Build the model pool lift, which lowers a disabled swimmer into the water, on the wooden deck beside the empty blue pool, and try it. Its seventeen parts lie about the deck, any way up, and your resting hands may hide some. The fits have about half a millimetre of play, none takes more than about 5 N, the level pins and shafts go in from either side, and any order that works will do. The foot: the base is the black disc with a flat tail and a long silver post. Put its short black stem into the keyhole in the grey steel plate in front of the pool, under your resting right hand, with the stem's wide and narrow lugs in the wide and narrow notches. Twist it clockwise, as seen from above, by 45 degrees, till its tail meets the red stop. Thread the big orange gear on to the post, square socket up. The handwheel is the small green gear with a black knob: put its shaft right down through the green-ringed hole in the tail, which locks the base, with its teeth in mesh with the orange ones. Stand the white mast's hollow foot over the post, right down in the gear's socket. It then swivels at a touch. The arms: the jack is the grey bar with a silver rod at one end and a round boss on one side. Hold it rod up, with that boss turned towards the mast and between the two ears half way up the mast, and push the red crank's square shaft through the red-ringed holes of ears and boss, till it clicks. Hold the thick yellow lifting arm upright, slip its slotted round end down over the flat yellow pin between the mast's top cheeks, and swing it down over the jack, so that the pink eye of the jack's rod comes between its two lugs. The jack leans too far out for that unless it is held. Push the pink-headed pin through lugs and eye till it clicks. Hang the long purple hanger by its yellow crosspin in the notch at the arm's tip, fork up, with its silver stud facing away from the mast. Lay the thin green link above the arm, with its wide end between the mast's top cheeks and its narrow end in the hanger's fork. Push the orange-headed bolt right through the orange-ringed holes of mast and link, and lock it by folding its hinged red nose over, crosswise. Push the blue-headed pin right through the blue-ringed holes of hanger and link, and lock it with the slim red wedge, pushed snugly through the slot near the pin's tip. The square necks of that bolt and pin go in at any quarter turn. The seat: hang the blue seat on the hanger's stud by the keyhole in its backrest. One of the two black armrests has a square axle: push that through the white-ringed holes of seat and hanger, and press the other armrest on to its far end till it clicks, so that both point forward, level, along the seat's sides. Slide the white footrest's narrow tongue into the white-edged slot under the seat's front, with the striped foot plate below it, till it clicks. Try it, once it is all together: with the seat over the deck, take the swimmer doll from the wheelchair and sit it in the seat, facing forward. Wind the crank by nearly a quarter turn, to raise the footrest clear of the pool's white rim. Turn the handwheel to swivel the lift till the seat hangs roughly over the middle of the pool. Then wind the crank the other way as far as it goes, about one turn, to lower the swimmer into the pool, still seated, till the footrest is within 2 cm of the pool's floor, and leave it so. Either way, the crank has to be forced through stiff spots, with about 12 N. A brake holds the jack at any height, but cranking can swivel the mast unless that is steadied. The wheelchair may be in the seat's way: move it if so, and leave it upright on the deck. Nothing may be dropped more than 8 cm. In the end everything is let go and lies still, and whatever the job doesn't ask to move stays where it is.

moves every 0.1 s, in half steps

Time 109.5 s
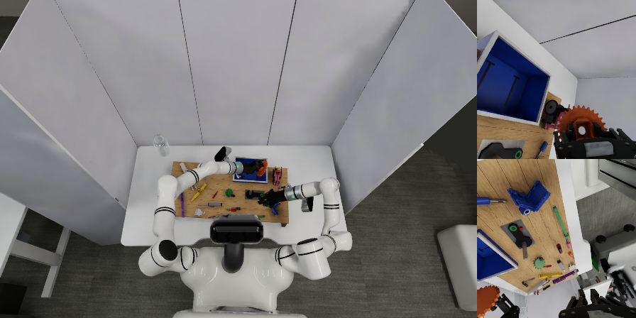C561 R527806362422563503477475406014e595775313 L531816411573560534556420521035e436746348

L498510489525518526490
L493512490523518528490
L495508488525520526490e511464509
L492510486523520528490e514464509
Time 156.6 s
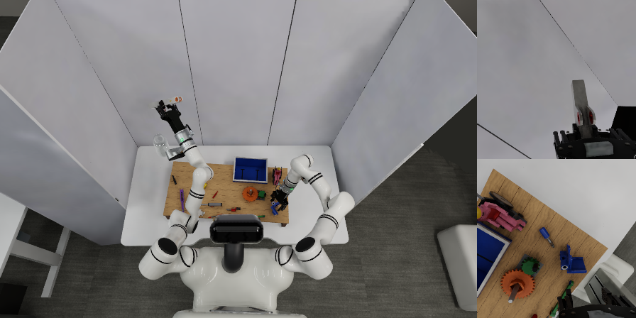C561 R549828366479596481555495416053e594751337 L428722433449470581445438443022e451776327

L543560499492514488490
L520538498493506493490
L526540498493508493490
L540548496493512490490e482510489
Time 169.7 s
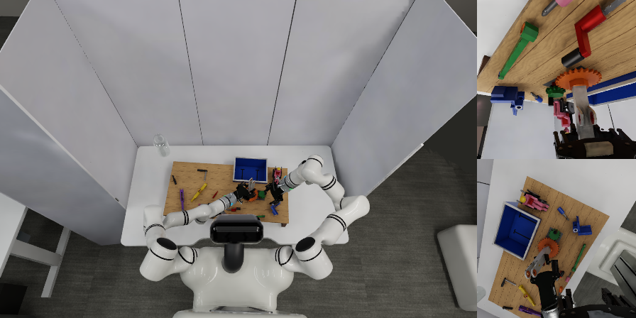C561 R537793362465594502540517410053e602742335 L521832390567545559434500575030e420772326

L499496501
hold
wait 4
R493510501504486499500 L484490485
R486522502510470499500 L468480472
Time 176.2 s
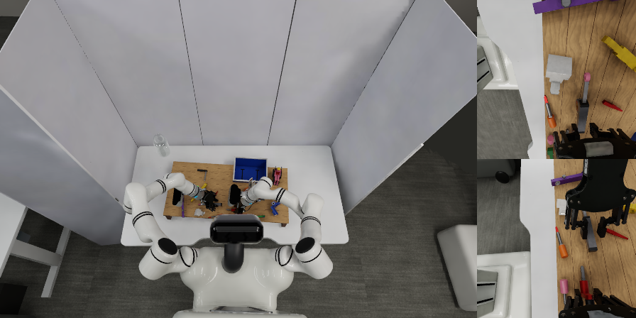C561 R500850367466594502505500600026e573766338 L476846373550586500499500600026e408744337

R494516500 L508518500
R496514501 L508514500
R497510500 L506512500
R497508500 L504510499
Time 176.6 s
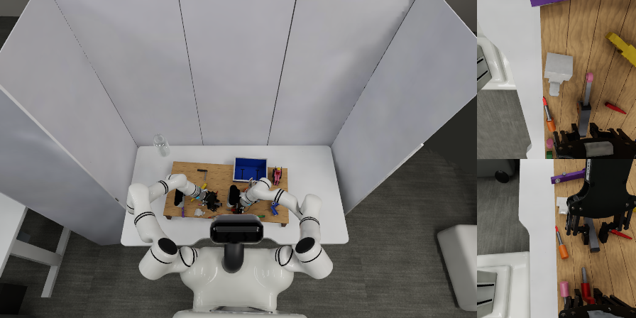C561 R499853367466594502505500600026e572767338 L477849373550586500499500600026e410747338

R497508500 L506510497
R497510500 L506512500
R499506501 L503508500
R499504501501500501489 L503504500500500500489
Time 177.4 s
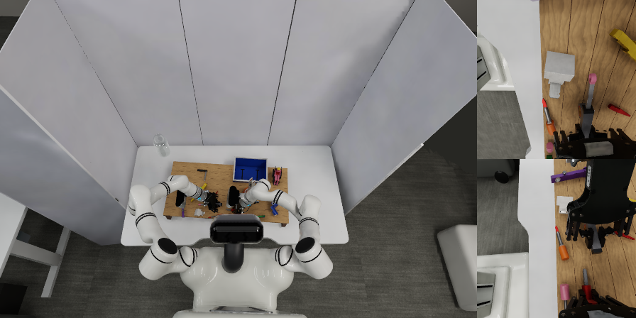C561 R498855367465594502505500600013e571768337 L478851373550587501499500600014e411749337

R500500500500500500487 L501500499500500500487
R500500500500500500487 L503498500500500500487
hold
hold
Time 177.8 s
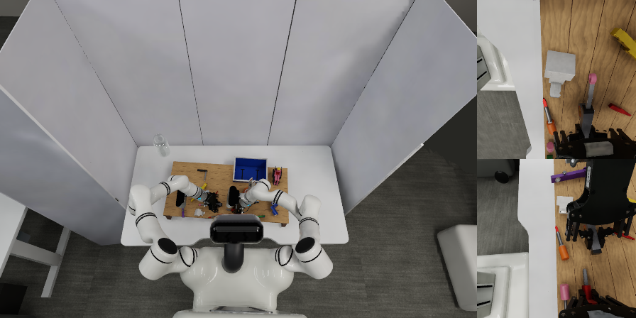C561 R498855367465594502505500600013e571768337 L479851373550587501499500600014e410748338

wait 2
R500476500 L500472500503502500490
R500450500 L501442501504504502490
R510450502501504499490 L504456507514514506490
R524466499503510497490 L505482509525524509490
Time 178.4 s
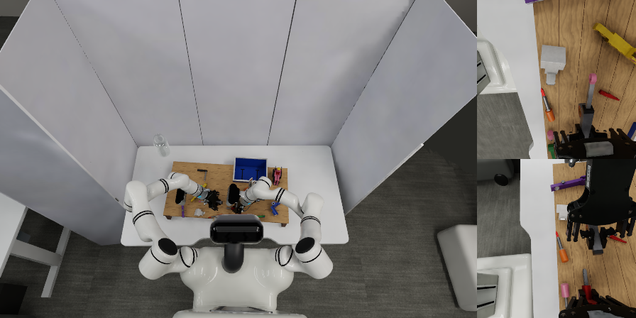C561 R499847367466594503508500600014e574765338 L480843373548588503506494600014e409742339

R534480498504512496490 L510498502526526511490
R537488498504512496490 L511500506526526511490
R537492496503514497490 L513500505528526509490e504496504
R536492494503514497490 L513498505527526508490e500504500
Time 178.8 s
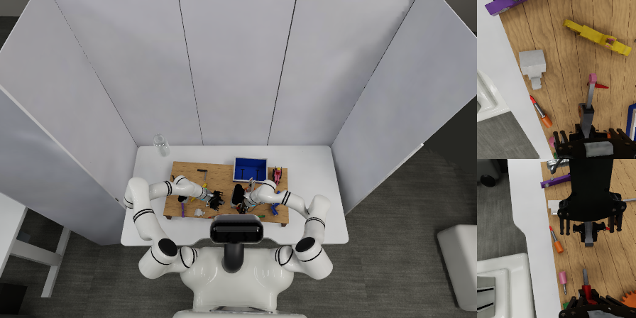C561 R506844366468594508519497598014e580765336 L482843373542590512525476594014e410738340

R536490494503514497490 L511502503525528509490
R534490496503514497490 L514502501525528509490
R534490498503514497490 L518500499526528511490e502518496
R533490500503516497490e518510481 L515500502526528511490e495534488
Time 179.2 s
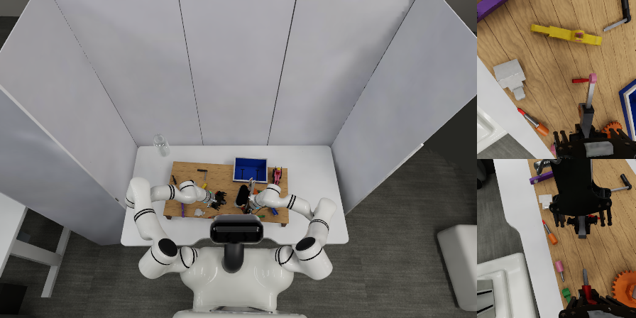C561 R512842365471595513529495596014e585766333 L485843374539590521544462581014e411739341

R531490501503516497490e515512481 L513504499525528509490
R527492500501516499490 L511504498525526509490
R524490502500516500490 L514502498525526509490
R525490507500518500490 L514504498525526509490e498542483
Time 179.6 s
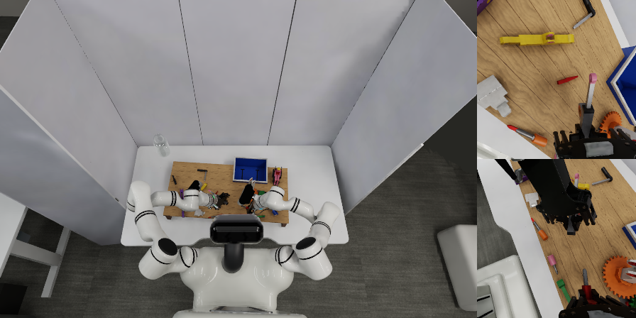C561 R517841365474595517541495591014e588768330 L487843375537588531561452563014e411745339

R522490509501520501490 L514504498525526509490e497546479
R522490509501520501490 L513506496524526511490
R525490515500526503490 L514502498524526511490
R525488521498532504490 L514502498525526509490
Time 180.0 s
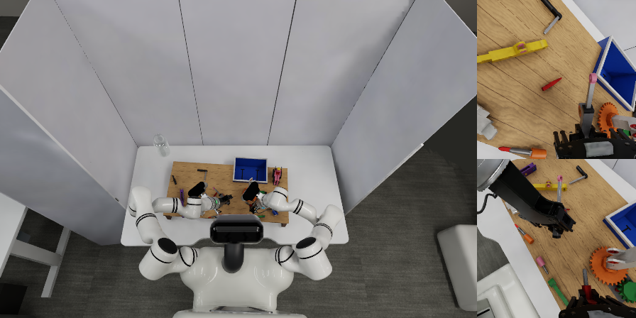C561 R522839368475594522557496582014e590768328 L490843375537584540575448541014e411752336

R525486524497534506490 L516504496525526509490e495542474
R525486524497534506490 L513504496525526509490e495546469
R512490527498526504490 L516502496524524508490
R496492528500516503490e480510505 L514502498525526509490
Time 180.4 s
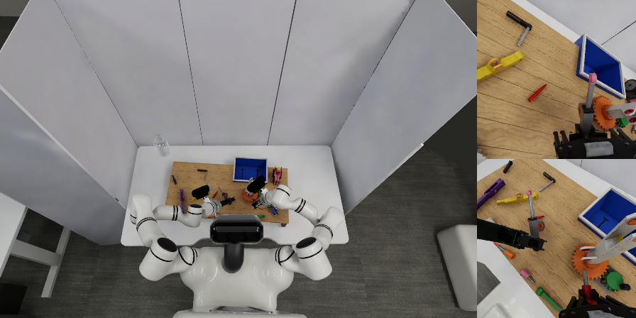C561 R525836373477594525573500568014e590769327 L492844376539578548584448515014e410759331

R492496518499506501490e483508505 L516502496524526511490
R494498503 L516502496522526509490e493544457
L517502498524526508490e488578413
L512506495522522506490
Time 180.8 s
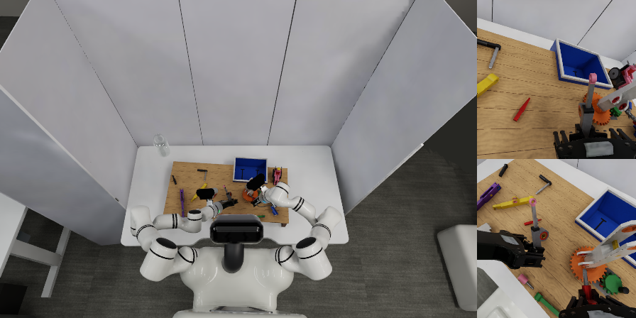C561 R525836375477594525574500567014e588770328 L495843376544572554589456487014e409769321

L513506493521520505490
L514504495521520505490e521566393
L514506495520520506490
L517504495521522505490
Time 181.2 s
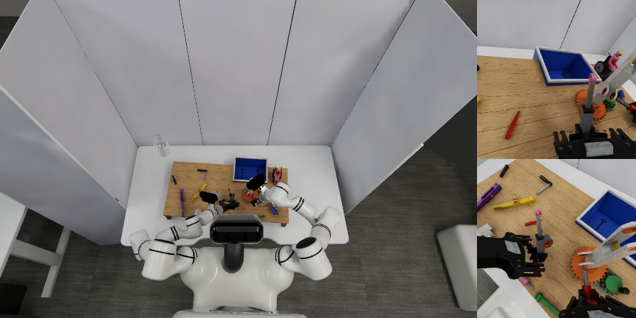C561 R524836375477594525574500567014e588770328 L498844376549565557587466464014e412780302

L516500499524524508490e514518454
L514500498522522506490
L517500498522522506490
L516502499525526509490
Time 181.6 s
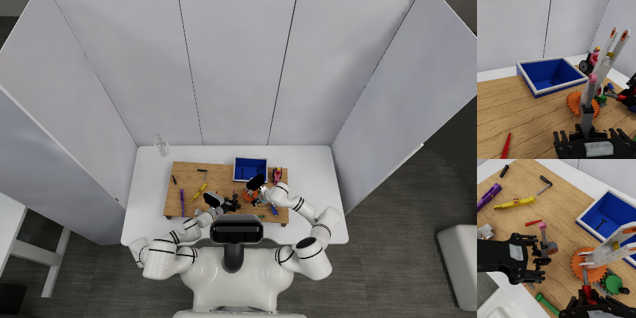C561 R524836375477594525574501567014e588770328 L501844376556558559580480444014e413782297

L516500499524526508490
L516500499525526509490
L518498505524524508490
L522500506518520505490
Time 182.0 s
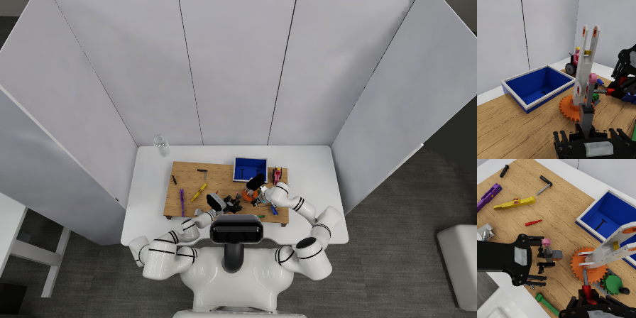C561 R524836375477594525574501567014e588770328 L504844377562552558570496429014e413782298

L520496506514514503490
L514498506507506502490
L514498506
L514498509
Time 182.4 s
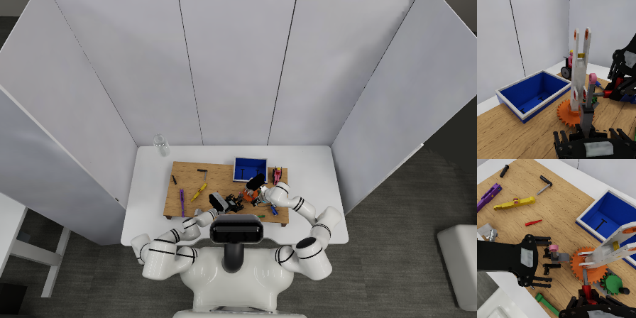C561 R524836375477594525574501567014e588770328 L506844378564551558567500426014e414782300

L512498508
L511498509e516508496
L510500507e516510493
L507502502496498496490
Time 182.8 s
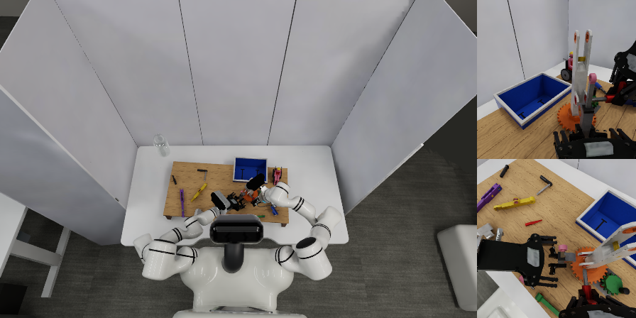C561 R524836375477594525574501567014e588770328 L508844380564550558567501425014e416783300

hold
hold
hold
hold
L504500496500496500490
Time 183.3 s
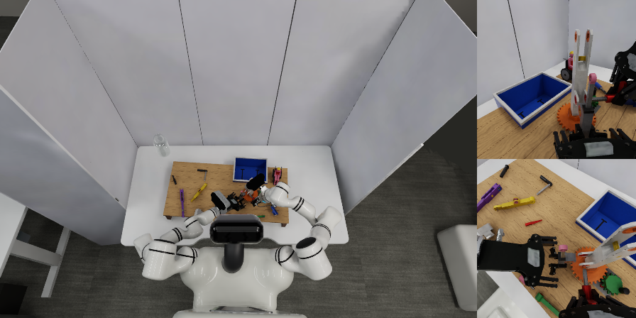C561 R524836375477594525574501567014e588770328 L508844380564550558567501426014e417784300

L506500495499492499490
L507498493499494499490
hold
hold
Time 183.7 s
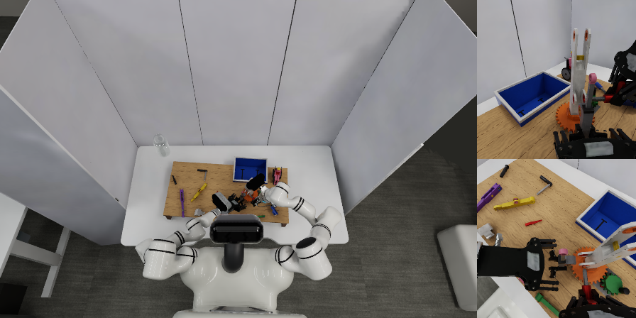C561 R524836375477594525574501567014e588770328 L509844379562551560569500428014e419785296

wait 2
L501498501
L500498503
L504500504
L505500506
L504500504
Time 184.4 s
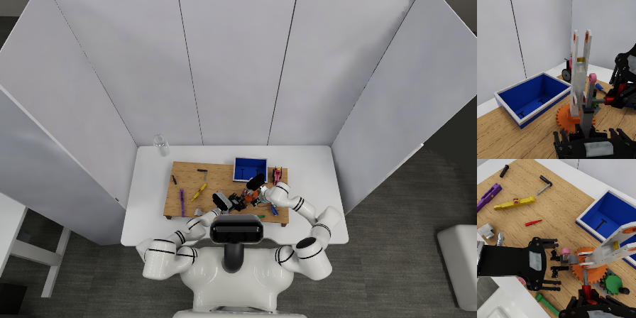C561 R524836375477594525574501567014e588770328 L510844380562550560569500428014e420786297

L504500504
L504502504e512506495
L504502504e513506493
L504504504
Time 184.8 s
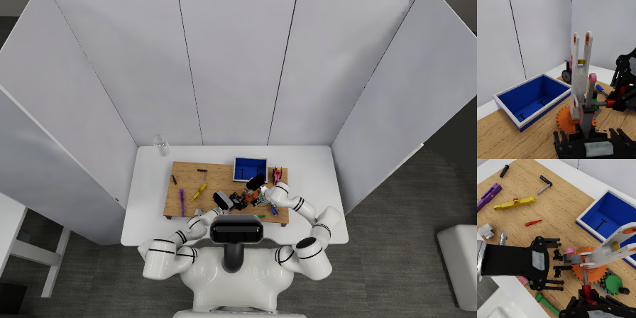C561 R524836375477594525574501567014e588770328 L511844381563550560569500428014e422786296

L507504507
L508502509
L510500507
L507500507
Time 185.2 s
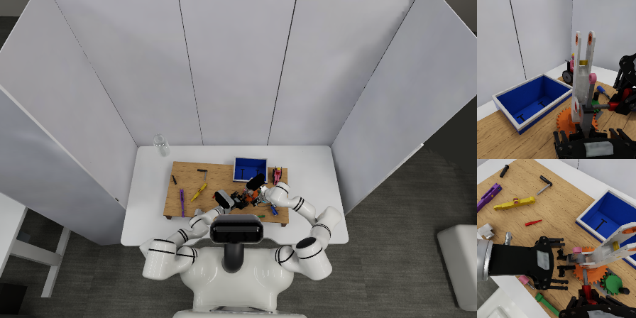C561 R524836375477594525574501567014e588770328 L512844382562550560569500428014e423787298

L508500509
L508502509
L510502507
L504502504
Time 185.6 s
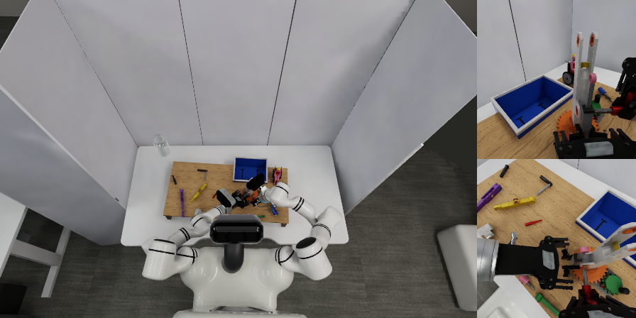C561 R524836375477594525574501567014e588770328 L514844384562550560569500428014e425787299

hold
hold
hold
hold
L500502500
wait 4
R503500503503496500490
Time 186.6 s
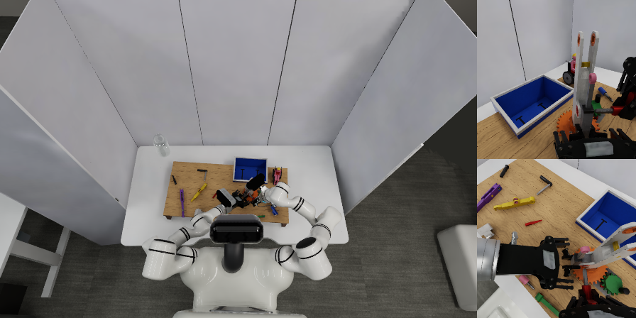C561 R524836375477594525574500568014e588770328 L514844384562550560569500428014e425787299

R505500506503490500490
R501502507500494500490
R497502508
R493500507
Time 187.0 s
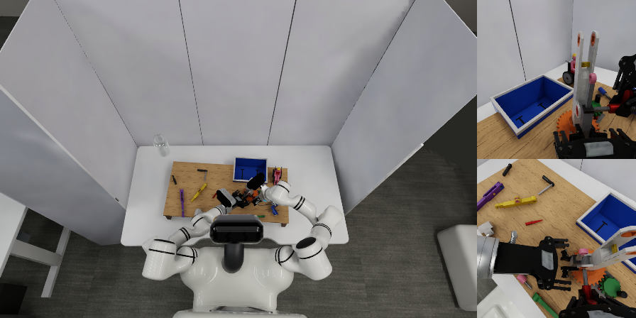C561 R525836376476594525571500570014e588769328 L514844384562550560569500428014e425787299

R491500505
R491500508
R490500507
R490500507
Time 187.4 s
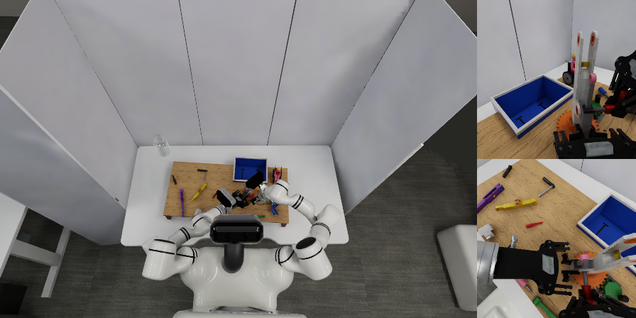C561 R523836377476594524571500570014e587769329 L514844384562550560569500428014e425787299

R491500508
R493500507
R497500506
hold
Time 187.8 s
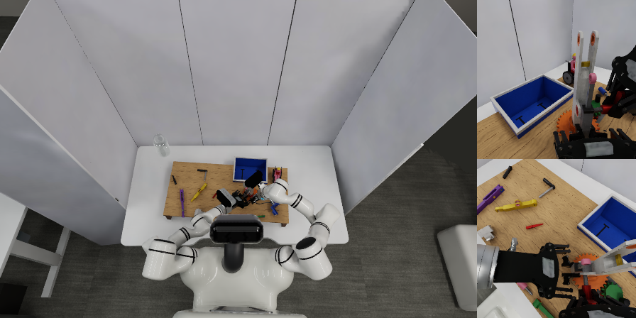C561 R522836378476594524571500570014e586769330 L514844384562550560569500428014e425787299

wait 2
R496500507
R493500510
R493500510
R493500510
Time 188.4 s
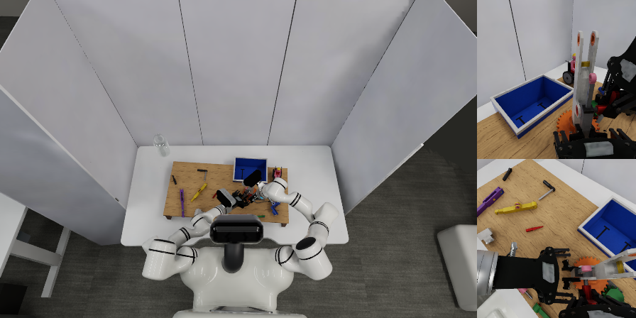C561 R521836379476594524571500570014e585768331 L514844384562550560569500428014e425787299

R493500510
R496500507
R496500504
R496502504
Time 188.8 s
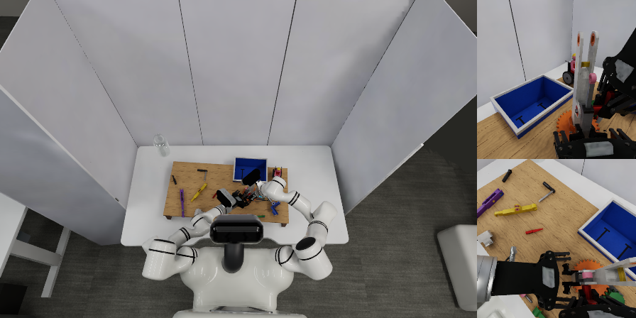C561 R520836381476594525571500570014e583768332 L514844384562550560569500428014e425787299

R496502504
R496500504
R497498506
R494496505
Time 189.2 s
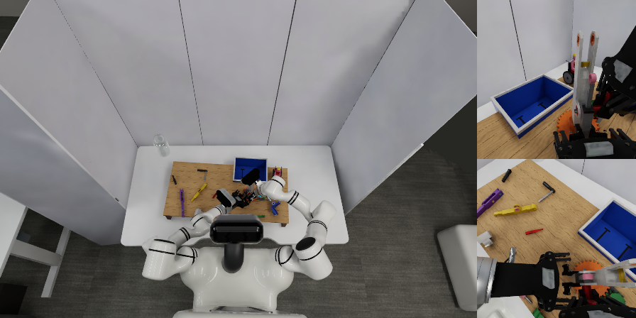C561 R519836381476594524571500570014e583768333 L513844384562551560569500428014e425787299

R493494507503500503490
R491494508
R493494507
R493494507
R493494507
R493494507
R493494507
R493494507
R493494507
R493494507
R493494507 L500500500500502500514
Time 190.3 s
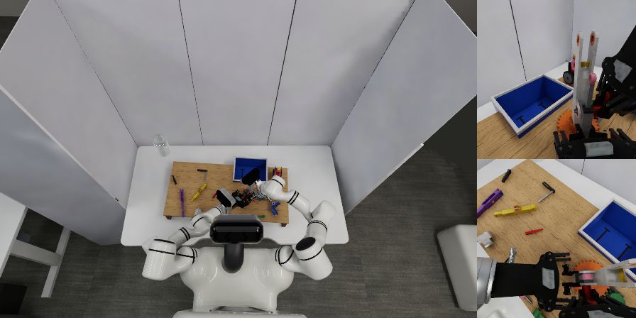C561 R519836381476594524572500570014e583768333 L513844384562550560569500428015e425787299

R493494507 L497502503500502500508
R493496507 L496500501500500500506
R494496505 L490504501
R494496505 L493504501
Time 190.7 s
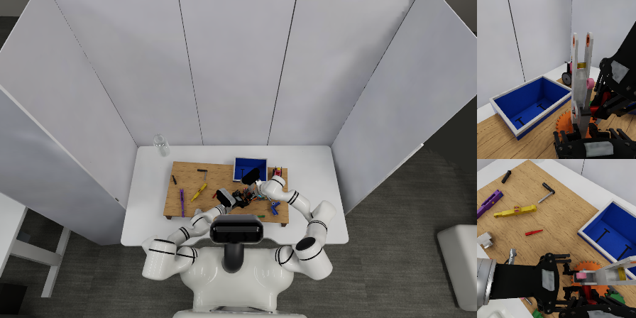C561 R519836381476594524572500570014e583768333 L514844384563550559569500427022e424787300

R494496505 L493504501
R494496505 L494502503
R494496505 L494502503
R494496505 L496502501
R494496505 L483492488
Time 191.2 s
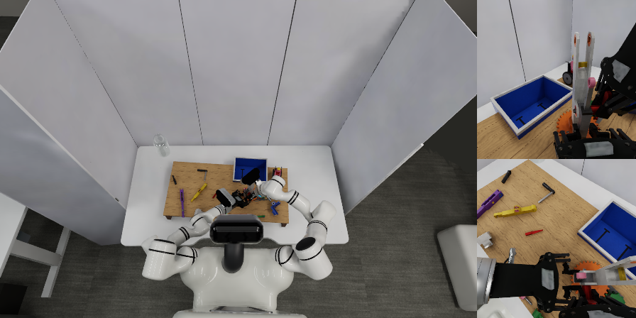C561 R519836381476594524572500570014e583768333 L513843383563550560569500427022e423786299

R494496505 L471480475
R494496505 L450484473504498499500
R494496505 L434488476510498496500
R494496505 L450496487507498499500
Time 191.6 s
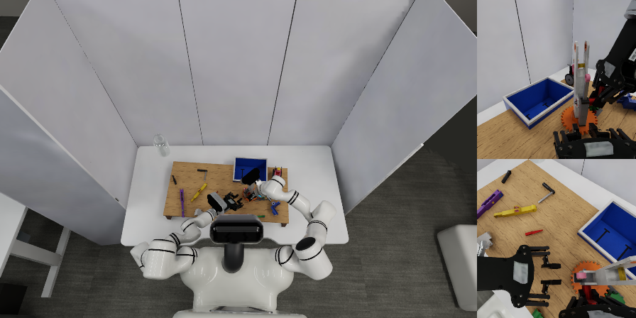C561 R519836381476594524572500570014e583768333 L504840379563547562570502428022e415784292

R494496505 L452500495512496495500e474488475
R494496505 L446498498517496492500
R494496505 L435510498516496496500
R494496505 L453500500514498495500
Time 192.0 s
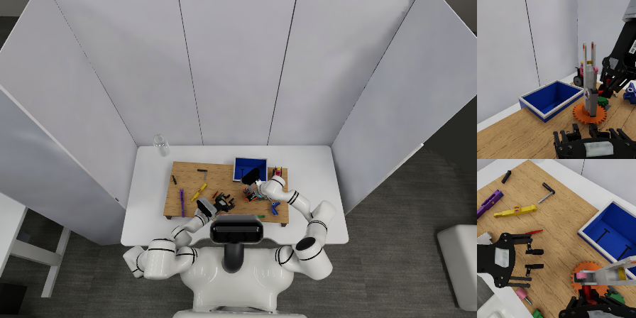C561 R519836381476594524572500570014e583768333 L493840379563537568571506430022e410782288

R494496505 L463500499512498495500e480488505
R494496505 L469502499507498496500e483490508
R494496505 L473500503506496495500
R494496505 L486498502
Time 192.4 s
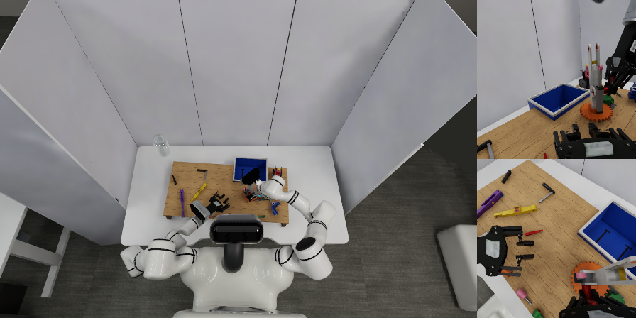C561 R519836381476594524572500570013e583768333 L487840379563531571573508432022e408780289

R494496505 L490500498
R494496505 L487502498504500499500
R494496505 L486502499
R494496505 L489502500503500497500
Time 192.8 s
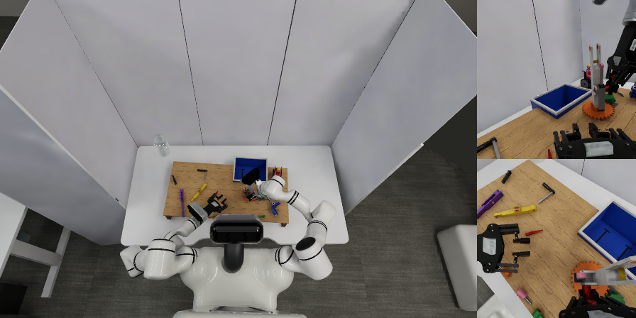C561 R519836381476594524572500570013e583768333 L485840379563528572573509432022e407780289

R494496505 L490498501
R494496505 L489502500503500500500
R494496505 L493500501
R494496505
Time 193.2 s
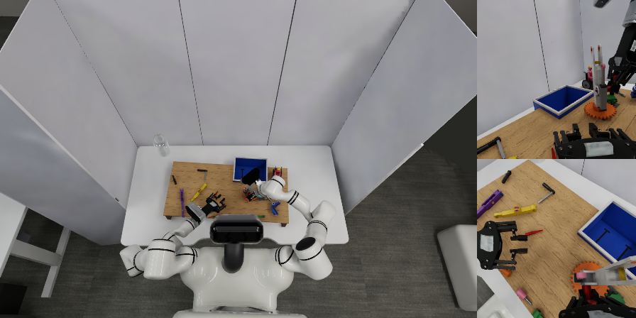C561 R519836381476594524572500570013e582768333 L483840379563527573573510433022e407780289

R494496505
R494496505
R494496505
R494496505
R494496505
R496496504
R496496504
R493498501501510501490
R492500497501520501490
R489500497503524500490
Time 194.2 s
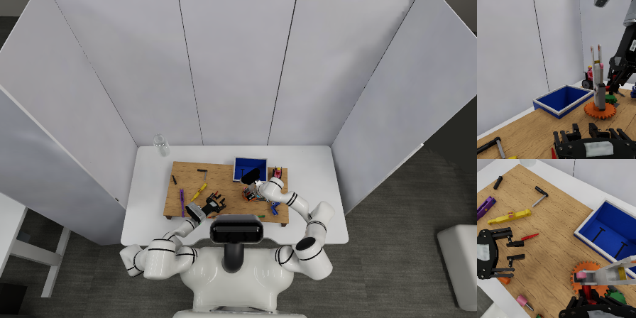C561 R518836381478594528579500562013e581769332 L483840379563527573573510433022e407780289

R487500498500524500490
R487500498500524500490
R489500500500528500490
R487500501500528500490
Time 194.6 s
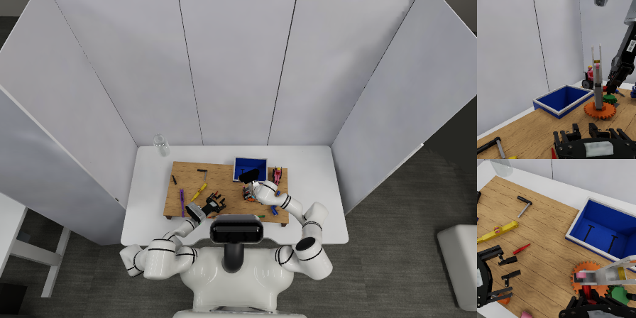C561 R516835382484593532590501544013e575772332 L483840379563527573573510433022e407780289

R487500501500528500490
R487500501499530499490
R489500502499532499490
R487502504500532500490
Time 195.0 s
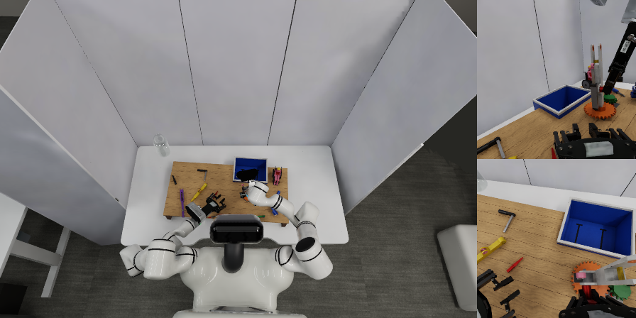C561 R514835383491593534598501521013e567773333 L483840379563527573573510433022e407780289

R489502502500530500490
R490500504499530499490e468484519
R490500504499530499490e471476524
R491500505499526499490
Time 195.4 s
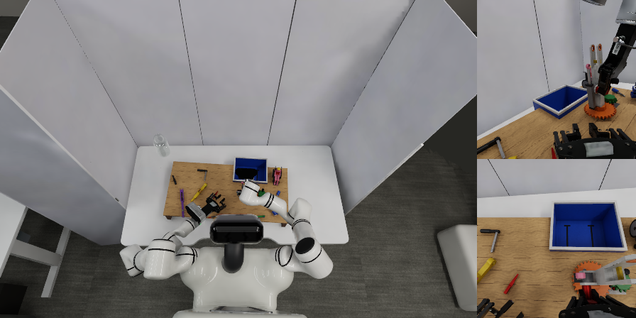C561 R513836384499594535600502498013e560771336 L483840379563527573573510433022e407780289

R491500505500526500490
R491500505500526500490
R493500504499526499490e474474522
R493500504499524499490e476468525
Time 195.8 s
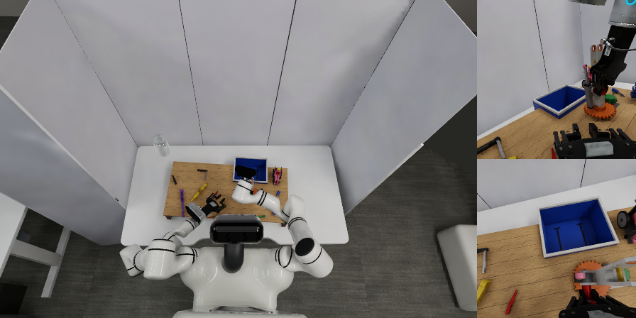C561 R512836385506594534597502477013e554768338 L483840379563527573573510433022e407780289

R494498505499522499490
R496498504501512499490
hold
hold
